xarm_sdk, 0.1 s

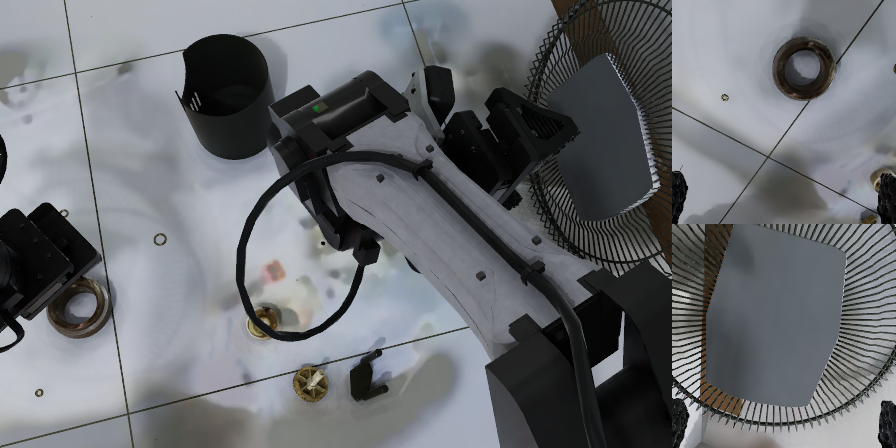R 334 -210 194, 22 -91 -36, 14 -34 93, 93. L 299 218 151, 8 1 -100, 58 -81 4, 93. Camera 72 3 787, 37 -7 -93, -18 -98 0
right.set_servo_cartesian([333.9, -209.9, 193.9, 111.3, 3.2, 14.9])
right.set_gripper_position(845)
left.set_servo_cartesian([298.7, 218.4, 150.7, 177.7, -4.0, 35.8])
left.set_gripper_position(844)

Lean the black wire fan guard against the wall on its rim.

right.set_servo_cartesian([328.8, -207.1, 202.2, 112.8, 3.7, 15.0])
right.set_gripper_position(850)
left.set_servo_cartesian([298.8, 218.4, 150.9, 177.7, -4.0, 35.8])
left.set_gripper_position(850)
